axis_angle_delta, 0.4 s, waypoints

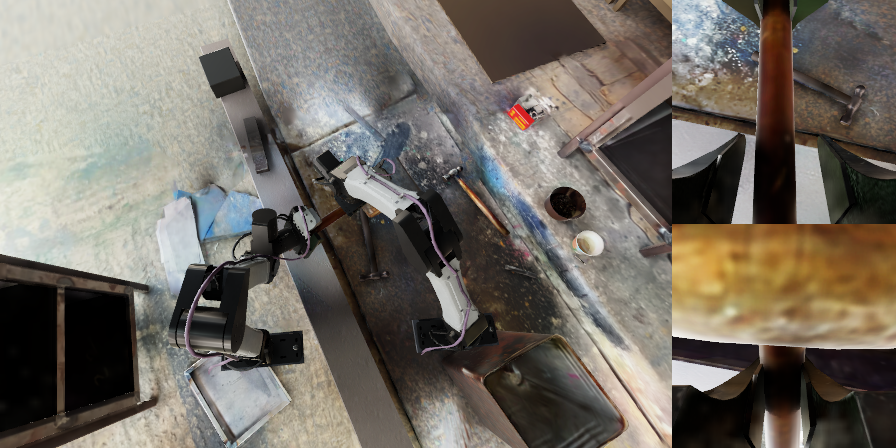R 381 -17 374, 19 -26 -95, -86 -51 -3, 23. L 307 95 394, 45 -75 -48, -86 -51 -1, 61. Camera 40 44 1271, 31 -1 -95, -9 -100 -1

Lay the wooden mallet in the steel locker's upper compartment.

right position: -0.1 0.0 -0.2; rotation: 0.78 0.62 0.09 0.4; gripper: 0.0
left position: 0.6 -0.2 -0.9; rotation: -0.34 -0.58 0.74 1.2; gripper: 6.0
